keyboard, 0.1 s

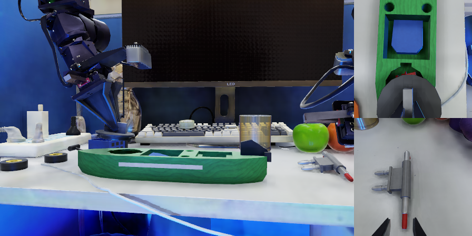R 254 51 377, 18 50 85, 98 1 -21, 21. L -101 25 438, 47 88 -7, -13 -1 -99, 8. Camera 111, 0 4 100, 100 0 0

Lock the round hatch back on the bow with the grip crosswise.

L> d1 f2 x8
